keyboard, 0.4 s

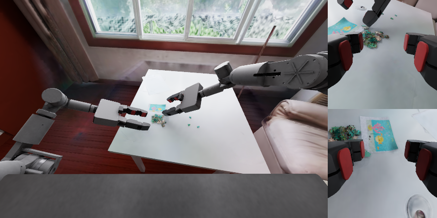R 26 624 579, -64 70 32, 29 -17 94, 106. L -116 595 436, 87 48 11, 20 -16 -97, 106. Base. Camera 665, 0 75 67, 100 0 0

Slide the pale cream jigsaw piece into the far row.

R> d11 f5 w3
